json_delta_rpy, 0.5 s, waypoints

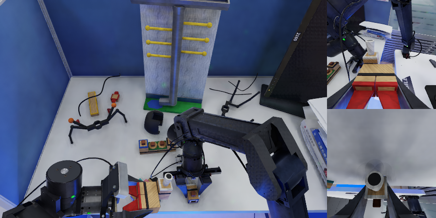R 240 -101 16, -49 -2 -87, 6 -100 -1, 34. L 180 32 170, 11 -96 -26, -98 -14 12, 63. Camera -2 2 703, 65 -3 -76, -3 -100 1

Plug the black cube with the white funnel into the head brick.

{"right": {"position": {"x": 20.0, "y": -7.8, "z": 43.4}, "rotation": {"roll": 2.3, "pitch": -3.2, "yaw": 0.3}, "grip": 0.61}, "left": {"position": {"x": 0.2, "y": -0.1, "z": 0.2}, "grip": 0.25}}
